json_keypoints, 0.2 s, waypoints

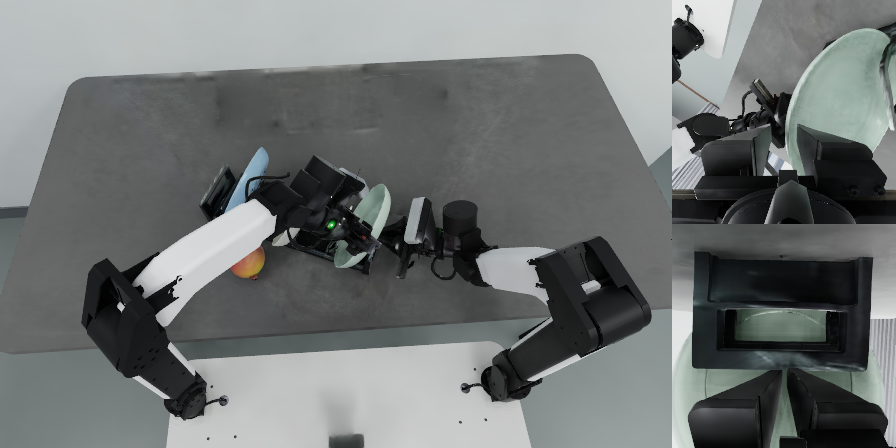R 295 -72 86, 34 88 -33, -94 35 -3, 4. L 245 -51 167, 1 -68 -73, 75 49 -44, 26. Camera -87 28 859, 47 -2 -88, -4 -100 0
{"right": {"points": [254.8, -178.0, 124.7, 306.5, -76.2, 85.9, 284.5, -68.0, 85.1]}, "left": {"points": [244.1, 31.0, 255.1, 262.4, -39.7, 157.2, 228.1, -61.8, 177.4]}}

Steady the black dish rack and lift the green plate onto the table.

{"right": {"points": [252.7, -179.7, 116.3, 306.2, -81.1, 72.1, 284.4, -72.2, 71.9]}, "left": {"points": [245.1, 31.9, 253.2, 254.8, -44.9, 160.9, 239.8, -54.8, 169.8]}}
